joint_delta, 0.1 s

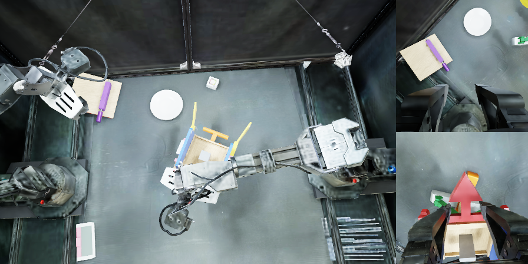R joints 6 26 -22 -1 85 -57, -49 12 156, 1 0 -100, 43 90 0, 44. L joints 43 -32 19 2 85 -2, 175 300 291, 21 -19 -96, -72 -69 -2, 40. Camera -160 -4 981, 32 -1 -95, -7 -100 -1

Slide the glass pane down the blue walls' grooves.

R499498489500511499501 L490514514493497492507
